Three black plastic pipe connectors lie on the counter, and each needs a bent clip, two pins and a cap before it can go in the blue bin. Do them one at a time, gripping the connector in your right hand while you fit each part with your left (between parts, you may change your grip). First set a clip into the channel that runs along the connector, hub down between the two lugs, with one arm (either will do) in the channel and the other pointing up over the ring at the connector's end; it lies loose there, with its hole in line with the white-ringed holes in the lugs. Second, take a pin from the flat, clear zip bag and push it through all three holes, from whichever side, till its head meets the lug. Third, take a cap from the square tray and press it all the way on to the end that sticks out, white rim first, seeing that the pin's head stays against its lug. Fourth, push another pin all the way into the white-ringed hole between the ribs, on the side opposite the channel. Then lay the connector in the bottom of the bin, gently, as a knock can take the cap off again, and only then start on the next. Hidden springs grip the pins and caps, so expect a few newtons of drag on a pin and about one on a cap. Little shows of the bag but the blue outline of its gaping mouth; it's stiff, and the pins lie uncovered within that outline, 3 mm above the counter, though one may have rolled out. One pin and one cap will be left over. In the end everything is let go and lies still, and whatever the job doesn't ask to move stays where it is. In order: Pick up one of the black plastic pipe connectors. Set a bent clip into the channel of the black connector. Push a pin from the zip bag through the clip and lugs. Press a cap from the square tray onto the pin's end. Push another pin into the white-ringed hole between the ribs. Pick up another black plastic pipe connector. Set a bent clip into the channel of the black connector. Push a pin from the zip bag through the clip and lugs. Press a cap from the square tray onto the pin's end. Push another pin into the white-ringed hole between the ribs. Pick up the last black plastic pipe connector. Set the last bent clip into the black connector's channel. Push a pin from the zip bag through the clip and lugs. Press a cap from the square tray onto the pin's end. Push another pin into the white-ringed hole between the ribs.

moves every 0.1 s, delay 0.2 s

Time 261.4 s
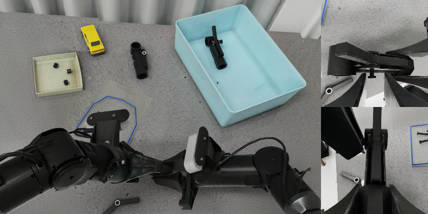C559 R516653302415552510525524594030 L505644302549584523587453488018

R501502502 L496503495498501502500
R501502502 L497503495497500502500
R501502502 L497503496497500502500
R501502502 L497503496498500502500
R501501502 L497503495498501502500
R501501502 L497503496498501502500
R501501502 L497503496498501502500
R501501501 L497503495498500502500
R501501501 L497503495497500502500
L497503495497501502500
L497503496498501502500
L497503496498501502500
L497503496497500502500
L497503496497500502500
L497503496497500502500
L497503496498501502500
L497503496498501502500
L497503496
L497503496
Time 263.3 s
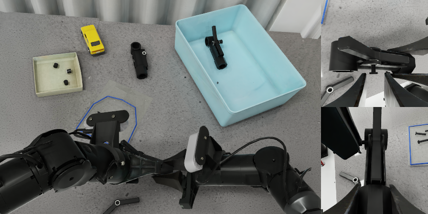C559 R517653303415552511526523594030 L505644302548585523588453488018

L497502496
L498503496498500502483
L498503496498500502483
L498502496498500501495
L498502497
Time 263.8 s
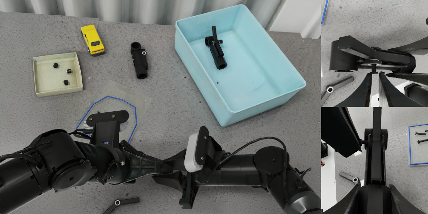C559 R517653303415552511526523594030 L505644302548585523588453488003

L498502497
L498502497
L498502497
L498502497
L498502498
L499502499
L500502500
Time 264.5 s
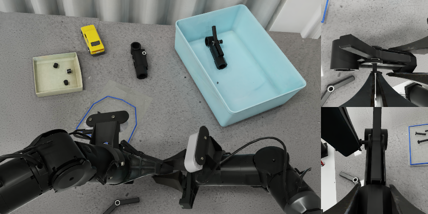C559 R517653303415552511526523594030 L505644301548585522588454488000

L500501501500500500500
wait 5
L500501501
L501501502
L501501502
L501501502
L501501501
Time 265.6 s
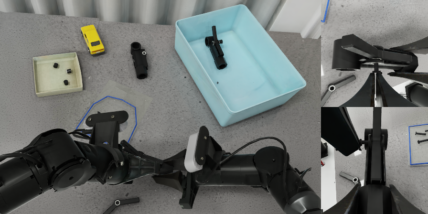C559 R517653303415552511526523594030 L504644301547585522588454488000

L502501501
L502501501
L502501501
L502501501
L502501501
L502501501
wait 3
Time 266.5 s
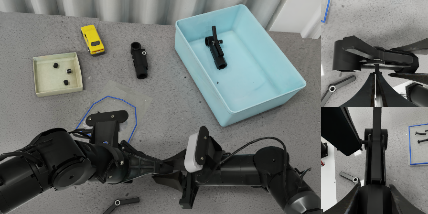C559 R517653303415552511526523594030 L504645302547585522588454488000

hold
hold
L501499502
L501500504
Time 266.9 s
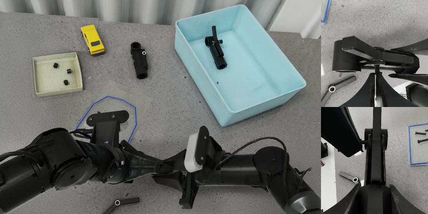C559 R517653303415552511526524594030 L504645302547585522588454488000

L502501506
L502502508
L502502509
R498500498 L502502510
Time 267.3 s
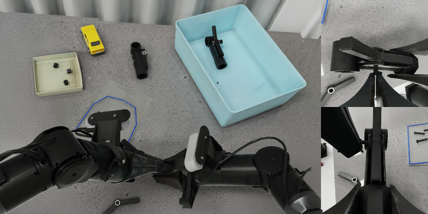C559 R517653303415552512527524593030 L505645302547585521588454488000

R498499497 L502502511
R497499496 L502502512
R497499495500497501490 L502502512
R497498494500496502490 L502501513
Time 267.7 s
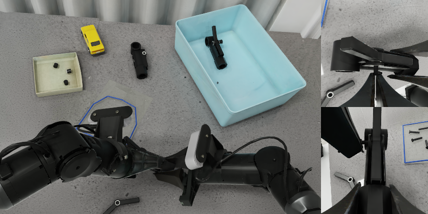C559 R518654305416553514530523593030 L506646304548586521588454488000

R496497492500496502490 L502501514
R495497491500495502490 L501501514
R494497490500495502490 L501501514
R494496490500495502490 L501501514
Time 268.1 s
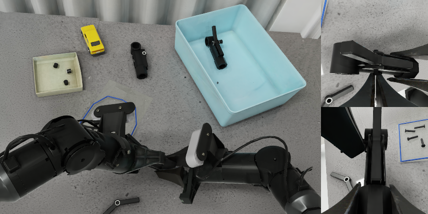C559 R518654306417553515532523592030 L507646307548586520588454488000

R494496490500494502490 L501501514
R493496488500493502490 L500501515
R493495487500493503490 L500500514
R492495486500492503490 L500500514
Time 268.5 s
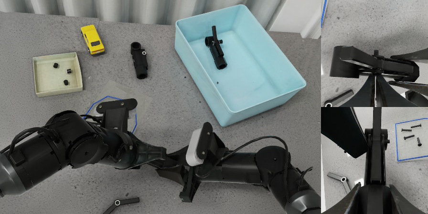C559 R519655307417554517534523591030 L508647309548586519588454488000

R492494485500492503490 L499500513503499500500
R491494484500491503490 L498500512503498500500
R491494483500491503490 L498499511503498499500
R491494483500491503490 L498499511503498499500
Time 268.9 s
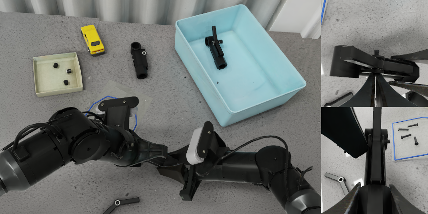C559 R520655308418554518535523591030 L508647310548586519588454487000

R491494483500491503490 L498499511503498499500
R491494483500491503490 L498499511503498499500
R491494483500491503490 L498499511502498499500
R491494483500491503490 L498499510502498499500
R491494483500491503490 L495496503503498499524
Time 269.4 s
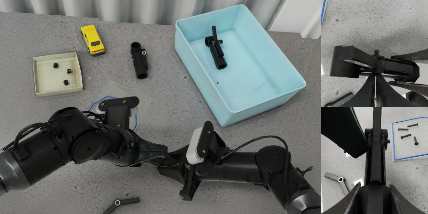C559 R520655308418554518535523591030 L508647310548586519588454487000

R490494483500490503490 L493493494503498500524
R490494483500490503490 L487487481502497500517
R492494486501492503490 L482481471502497499500
R495496491501495502490 L478474478505498500500
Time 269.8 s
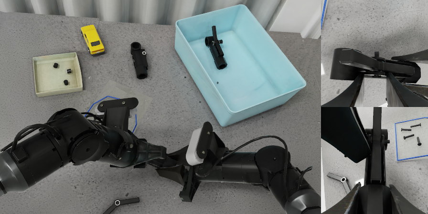C559 R519655307417553516533524591030 L507647308547586519588454487023

R499497497 L475470488506498502500
R506504510503502494490 L477473520508498505500
R512510519506503487490 L480475548510497507500
R522515538512506477490 L479480568511497509500
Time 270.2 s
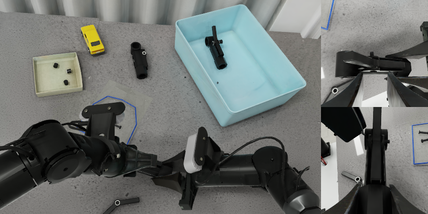C559 R516654302415552508524525594030 L502639304547585524588455487024

R530518554516509470490 L476489574511497511500
R537514570522512467490 L470497573510497512500
R541507579527514467490 L466499572509497512500
R540494586533514470490 L461503569508497513500
